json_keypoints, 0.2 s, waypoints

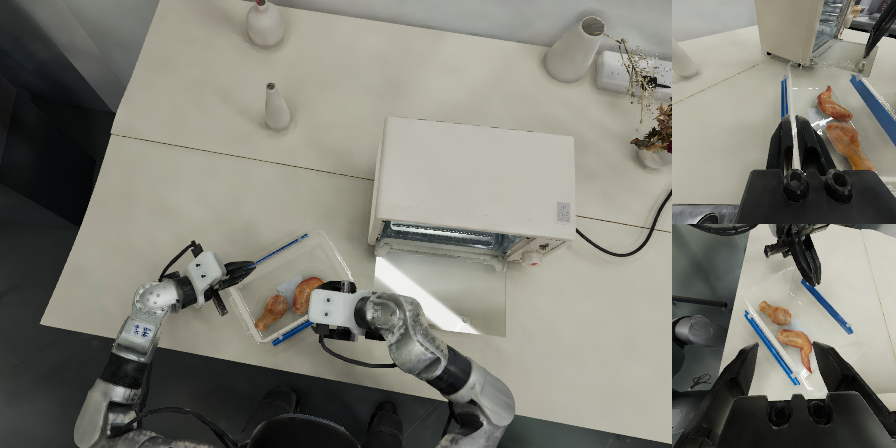R 251 36 101, 1 71 -70, 99 9 11, 57. L 299 175 69, 58 -70 -41, -76 -65 4, 3. Camera 157 -8 928, 28 6 -96, 20 -98 0
{"right": {"points": [249.7, -49.3, 185.0, 213.0, 32.5, 96.4, 289.3, 39.6, 104.9]}, "left": {"points": [229.7, 259.1, 118.3, 290.4, 167.1, 69.4, 308.1, 182.1, 68.6]}}

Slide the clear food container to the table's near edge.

{"right": {"points": [263.3, -20.3, 179.1, 210.3, 63.6, 101.6, 285.7, 75.1, 100.0]}, "left": {"points": [244.9, 269.4, 117.4, 290.5, 170.1, 66.7, 307.6, 180.5, 65.8]}}
